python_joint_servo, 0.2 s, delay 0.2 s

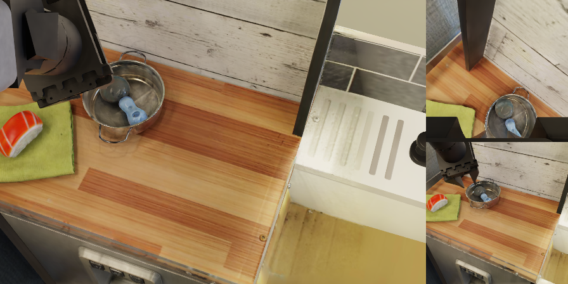R joints 15 85 47 -17 -2 -22, 328 77 69, 56 18 -81, 55 -81 20, 29. Camera 15 -171 596, 48 16 -86, 32 -95 0
arm.servo_j([0.263, 1.475, 0.822, -0.291, -0.034, -0.389])
arm.gripper.move(0.029)

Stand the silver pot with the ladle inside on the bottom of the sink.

arm.servo_j([0.273, 1.457, 0.834, -0.335, -0.054, -0.355])
arm.gripper.move(0.028)
